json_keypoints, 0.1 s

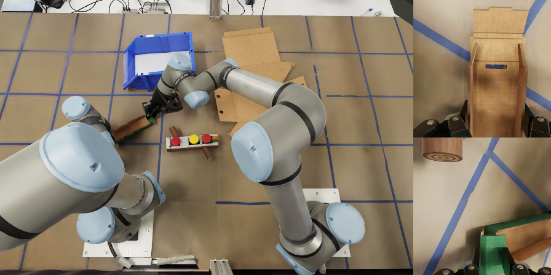R 429 282 36, -30 49 -81, -42 70 58, 27. L 333 445 12, 0 0 -100, 85 53 0, 56. Camera 28 52 959, 31 -1 -95, 0 -100 1
{"right": {"points": [465.0, 223.0, 133.8, 438.4, 265.9, 22.4, 418.8, 298.9, 49.8]}, "left": {"points": [332.8, 444.3, 131.5, 365.0, 464.8, 11.6, 300.6, 424.5, 11.5]}}

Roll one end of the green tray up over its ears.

{"right": {"points": [462.6, 227.7, 134.9, 436.2, 270.4, 23.4, 416.4, 303.6, 50.8]}}
